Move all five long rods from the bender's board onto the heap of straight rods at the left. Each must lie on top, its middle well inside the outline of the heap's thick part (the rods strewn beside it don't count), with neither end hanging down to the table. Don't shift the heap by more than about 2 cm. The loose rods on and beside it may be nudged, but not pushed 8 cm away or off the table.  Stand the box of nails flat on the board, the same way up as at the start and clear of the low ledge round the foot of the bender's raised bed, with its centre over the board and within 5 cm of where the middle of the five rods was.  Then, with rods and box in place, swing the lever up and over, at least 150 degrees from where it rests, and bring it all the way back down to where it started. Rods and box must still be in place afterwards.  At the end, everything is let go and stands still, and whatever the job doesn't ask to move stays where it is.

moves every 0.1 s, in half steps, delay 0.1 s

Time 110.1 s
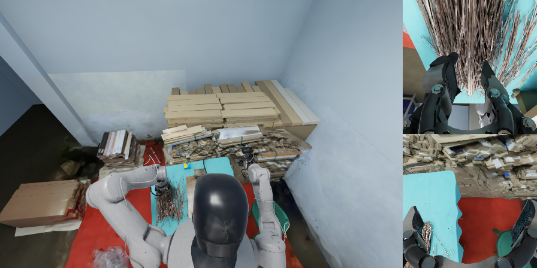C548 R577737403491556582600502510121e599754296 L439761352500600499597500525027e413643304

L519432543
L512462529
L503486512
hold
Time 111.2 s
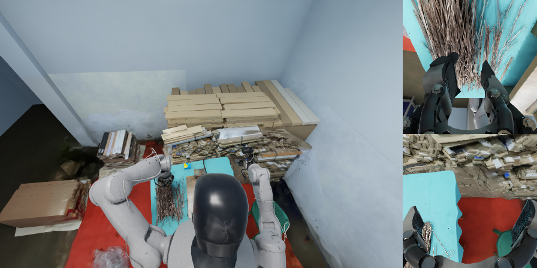C548 R577737403491556582600502510121e599754296 L446753364499600504597500525027e418642307

L536508557506502502540
L541508565508502501537e523526544
L529506544506500502518e510522529
L531508546506502502508
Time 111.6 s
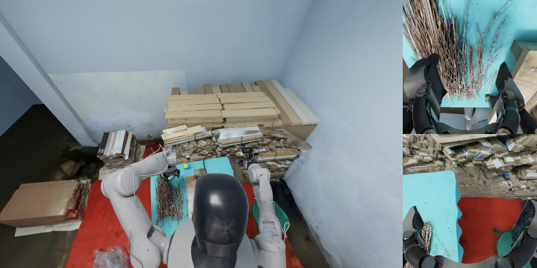C548 R577737403491556582600502510121e599754296 L453754375498600508597500525074e423645314

L536510555508502501500
L543510565510502501500
L527508542
L527512542506500502500
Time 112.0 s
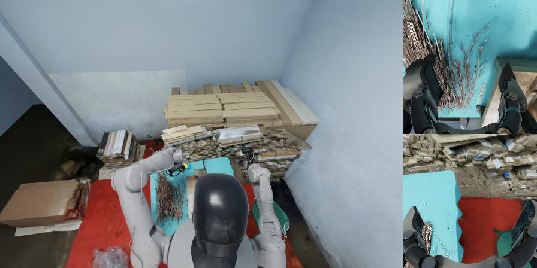C548 R577737403491556582600502510121e599754296 L460756385497599513597500524076e429649320

L534516554506500502500
L543518563508500501500
L529512544e520530527
L525520542506502502500e518534525
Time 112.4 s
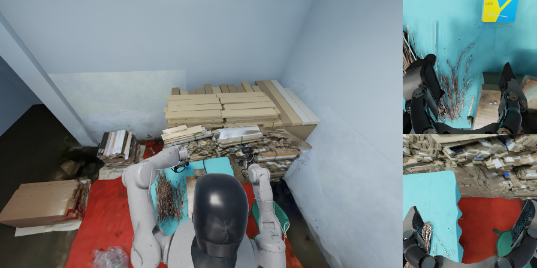C548 R577737403491556582600502510121e599754296 L466758395496598518597500524076e435654326

L528526548508502501500
L530528548508502501500
L525522540
L516514525
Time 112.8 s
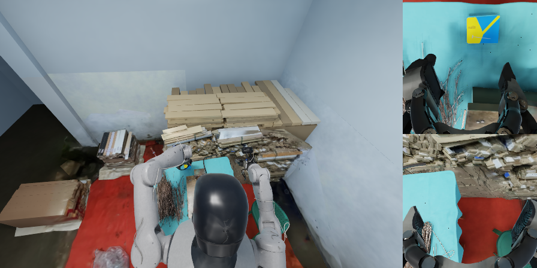C548 R577737403491556582600502510121e599754296 L471763404495597522597500523076e439660330

L509518515504500500500
L507522514
L507522512
L505516512502500500500
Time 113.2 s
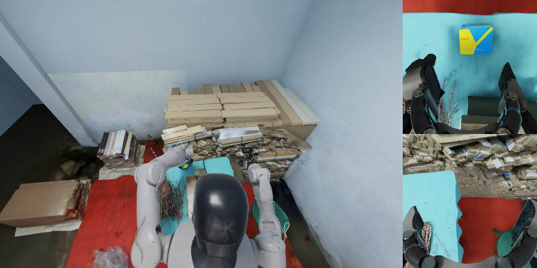C548 R577737403491556582600502510121e599754296 L472767407495597524597499524076e442664332

L505514510
L505512508
L505512508502502500500
L505512508
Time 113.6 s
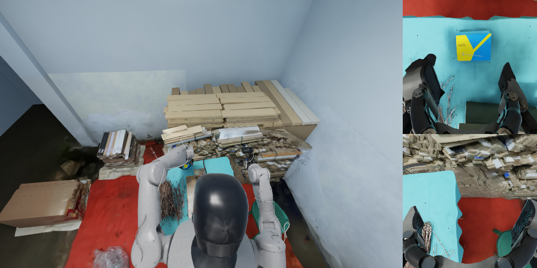C548 R577737403491556582600502510121e599754296 L472769408495597525597499523076e443666333

L505512508
L502508506
L500504504
hold
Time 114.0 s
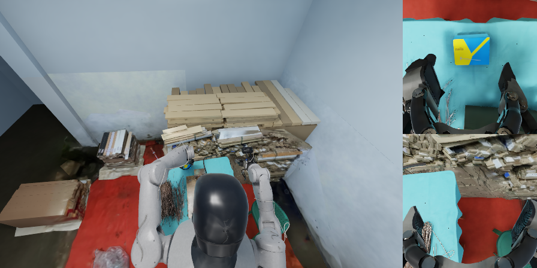C548 R577737403491556582600502510121e599754296 L473770409495597525597499523076e443668334

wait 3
L503522508
L505542514
L503550512
L499544510
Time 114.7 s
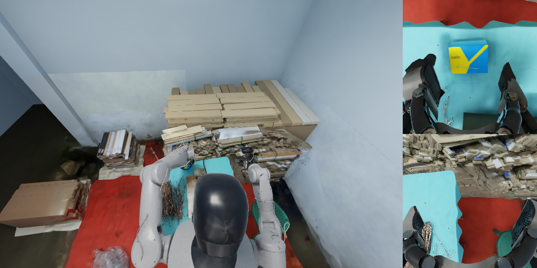C548 R577737403491556582600502510121e599754296 L473776411495597525597499523076e445672335

L497530508
L498522506
L498512504
L498506502
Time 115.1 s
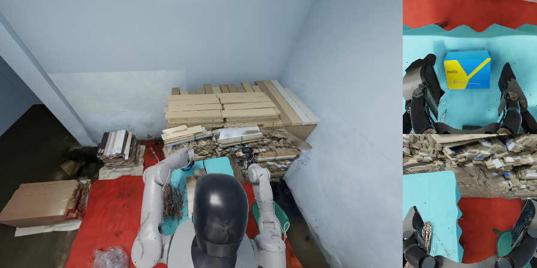C548 R577737403491556582600502510121e599754296 L473781412495597525597499523076e446676337

L498502502502500502460
L500500502502500502460
L500502498500500500460
L502502498500500500460
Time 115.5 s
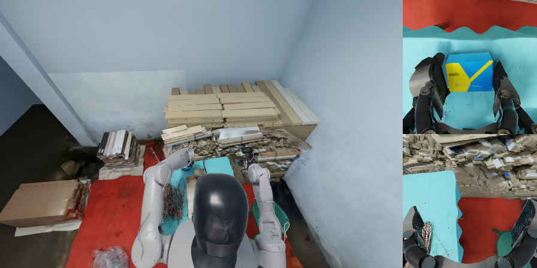C548 R577737403491556582600502510121e599754296 L473781413494596526597500523057e446677337

L500494498500500500460
L500486498500500500460
L500458496500502500490
L500436494500506500490
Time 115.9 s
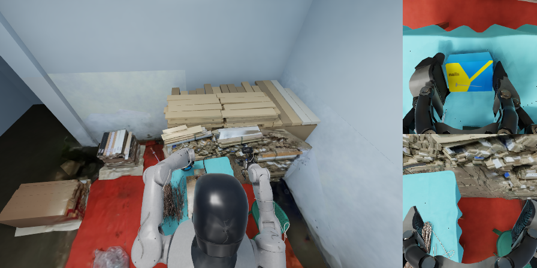C548 R577737403491556582600502510121e599754296 L473777411495597525598500521057e444672335

L501410486502518500490e462440477
L504396476502526500490e454430469
L510396471500528498490
L510404469500528498490
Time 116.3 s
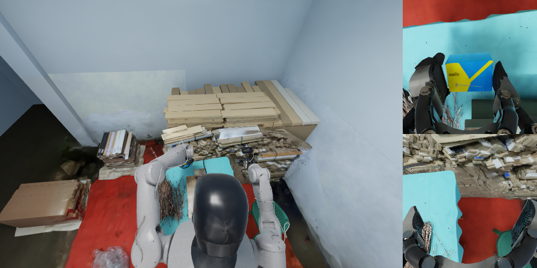C548 R577737403491556582600502510121e599754296 L474760407499597526600500506057e440663331

L503444482502516500490
L498478496
hold
hold
